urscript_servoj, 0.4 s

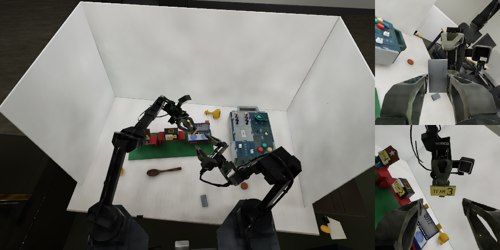R joints 27 3 73 -5 -78 -49, 315 -105 238, 84 54 2, 34 -56 76, 65. L joints -22 55 -39 -72 109 71, 374 -70 239, -71 -68 -19, -62 46 64, 27. Camera -167 -8 1059, 57 -4 -82, -6 -100 1
servoj([0.4645, 0.0607, 1.2678, -0.0886, -1.3633, -0.8544]) # right
rq_move(6) # right
servoj([-0.3870, 0.9575, -0.6837, -1.2588, 1.9072, 1.2340]) # left
rq_move(150) # left

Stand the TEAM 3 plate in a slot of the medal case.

servoj([0.4888, 0.0453, 1.2080, -0.0588, -1.2757, -0.8497]) # right
rq_move(2) # right
servoj([-0.3877, 0.9581, -0.6837, -1.2603, 1.9072, 1.2340]) # left
rq_move(254) # left
